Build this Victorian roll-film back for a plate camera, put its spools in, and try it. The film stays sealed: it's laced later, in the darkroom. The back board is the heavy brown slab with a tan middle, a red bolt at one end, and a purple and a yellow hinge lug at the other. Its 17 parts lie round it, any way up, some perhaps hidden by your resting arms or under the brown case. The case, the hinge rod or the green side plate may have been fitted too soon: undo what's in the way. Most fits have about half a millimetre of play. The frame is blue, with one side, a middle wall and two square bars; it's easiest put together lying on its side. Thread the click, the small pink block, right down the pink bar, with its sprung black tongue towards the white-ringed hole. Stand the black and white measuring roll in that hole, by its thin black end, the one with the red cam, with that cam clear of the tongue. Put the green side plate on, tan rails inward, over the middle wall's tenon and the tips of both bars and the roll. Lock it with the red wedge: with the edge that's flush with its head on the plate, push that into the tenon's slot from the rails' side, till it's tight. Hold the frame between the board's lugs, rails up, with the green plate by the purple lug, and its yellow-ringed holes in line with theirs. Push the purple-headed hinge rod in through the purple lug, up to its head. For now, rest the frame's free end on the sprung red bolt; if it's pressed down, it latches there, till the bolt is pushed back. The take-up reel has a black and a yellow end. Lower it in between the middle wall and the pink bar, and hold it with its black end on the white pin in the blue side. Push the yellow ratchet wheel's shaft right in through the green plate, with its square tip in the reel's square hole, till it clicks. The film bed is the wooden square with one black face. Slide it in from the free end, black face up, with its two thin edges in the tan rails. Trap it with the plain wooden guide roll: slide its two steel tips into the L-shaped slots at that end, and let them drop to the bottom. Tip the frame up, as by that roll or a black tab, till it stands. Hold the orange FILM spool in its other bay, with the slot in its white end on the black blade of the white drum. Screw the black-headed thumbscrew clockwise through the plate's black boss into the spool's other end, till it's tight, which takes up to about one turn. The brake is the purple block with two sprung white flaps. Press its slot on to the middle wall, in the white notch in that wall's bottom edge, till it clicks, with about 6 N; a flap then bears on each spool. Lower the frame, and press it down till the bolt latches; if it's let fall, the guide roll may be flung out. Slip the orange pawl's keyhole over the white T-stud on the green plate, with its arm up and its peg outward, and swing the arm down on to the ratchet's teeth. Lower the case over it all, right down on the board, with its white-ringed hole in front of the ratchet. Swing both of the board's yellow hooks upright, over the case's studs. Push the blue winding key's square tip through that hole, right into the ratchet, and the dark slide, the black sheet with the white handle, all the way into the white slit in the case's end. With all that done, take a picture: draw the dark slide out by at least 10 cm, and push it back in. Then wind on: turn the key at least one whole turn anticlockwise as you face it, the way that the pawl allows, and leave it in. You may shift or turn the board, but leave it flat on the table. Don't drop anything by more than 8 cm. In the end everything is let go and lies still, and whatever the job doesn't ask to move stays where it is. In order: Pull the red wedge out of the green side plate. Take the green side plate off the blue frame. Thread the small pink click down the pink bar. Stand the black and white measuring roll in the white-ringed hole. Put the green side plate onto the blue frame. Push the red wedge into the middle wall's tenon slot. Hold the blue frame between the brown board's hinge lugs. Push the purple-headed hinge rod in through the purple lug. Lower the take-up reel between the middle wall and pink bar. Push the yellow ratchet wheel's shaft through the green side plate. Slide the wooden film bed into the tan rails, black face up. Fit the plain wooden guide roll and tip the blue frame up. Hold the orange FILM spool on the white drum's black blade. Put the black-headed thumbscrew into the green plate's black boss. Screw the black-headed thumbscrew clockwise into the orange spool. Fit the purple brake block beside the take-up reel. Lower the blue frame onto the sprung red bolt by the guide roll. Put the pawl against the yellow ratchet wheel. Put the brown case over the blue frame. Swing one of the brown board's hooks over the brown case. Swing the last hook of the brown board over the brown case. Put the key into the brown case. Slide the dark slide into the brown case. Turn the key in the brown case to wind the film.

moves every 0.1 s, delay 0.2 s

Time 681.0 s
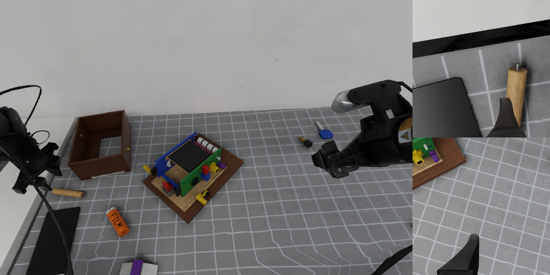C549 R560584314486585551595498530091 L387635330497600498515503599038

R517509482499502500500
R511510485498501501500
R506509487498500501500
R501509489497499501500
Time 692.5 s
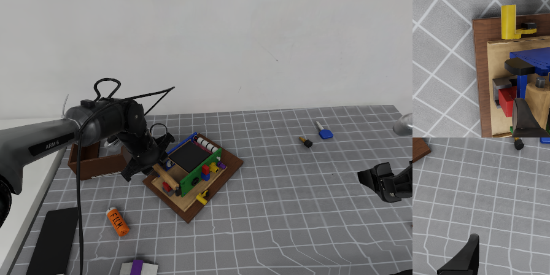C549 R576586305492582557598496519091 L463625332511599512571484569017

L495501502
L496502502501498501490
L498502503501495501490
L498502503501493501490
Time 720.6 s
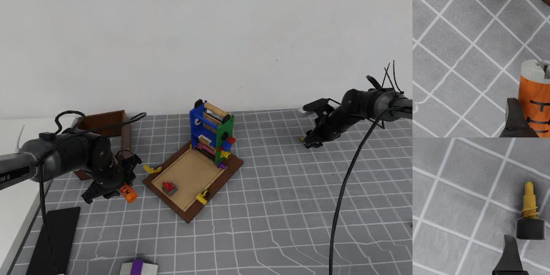C549 R580641368491595529590495543042 L440629323495598521573489568028

R499503501 L504485515508499498490
R498503501 L504485515508498497490
R498502501 L504485515508498497490
R498502502 L504487515509499497490
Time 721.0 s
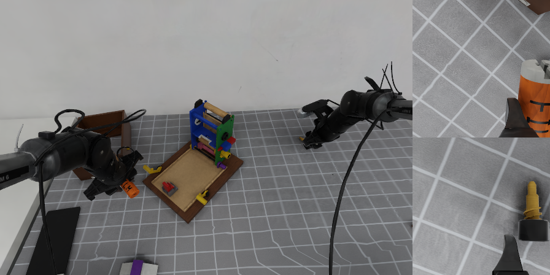C549 R580642368491595529590495543042 L441628326496597525572485568028

R498502502 L504489516509499498490
R498502502 L505490516509499498490
R498502502 L504492515508498497490
R498502503 L503493514507499498490
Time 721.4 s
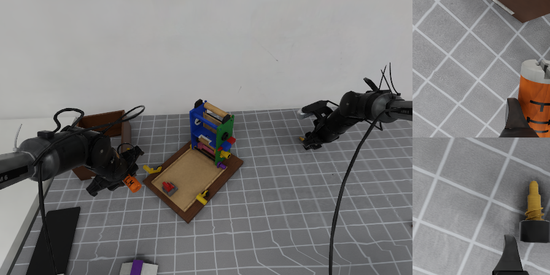C549 R580643368492595529590495543042 L442627329498595531571480567028

R498502503 L503494513507499498490
R498501503 L503495513507499498490
R498501503 L503496513507499498490
R498501503 L503498512506499498490
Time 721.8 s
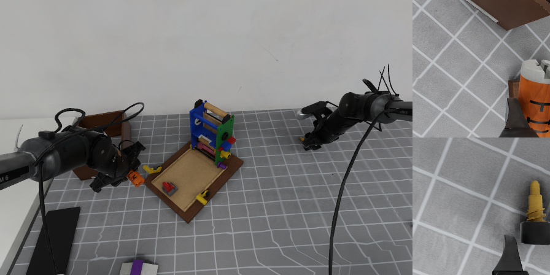C549 R580643368492595528590495543042 L443625333499593537570474566028

R498501503 L503498511505499498490
R498501502 L504499510505500498490
R498500502 L504498510506500498490
R498500502 L504498511506500498490
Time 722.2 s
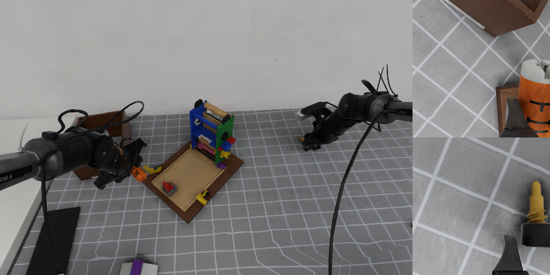C549 R580644368492595528590495543042 L444625336501591542569470565028

R498501502 L504498511506499498490
R498501502 L505498511506499498490
R499501502 L505498510506500497490
R499501502 L505498510506500497490
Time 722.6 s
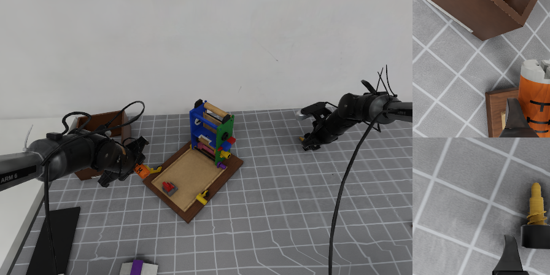C549 R580644369492595529590495543042 L446626338502589546568465564028

L505499511506500497490
L504499511506499497490
L504498509505499498490
L504497509505500498490
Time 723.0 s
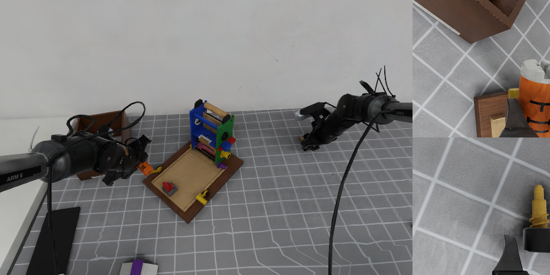C549 R579645369492595529590495543042 L448626341505586550567460562028

L505497509506500497490
L506497509506501497490
L506497509506500496490
L507497509506500496490
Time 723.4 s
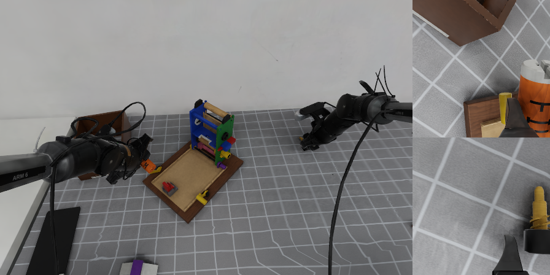C549 R579645369492595529590495543042 L449626343506584554566456561028

L507497510506500497490
L507496510506500497490
L507496510506501496490
L506496508506501496490
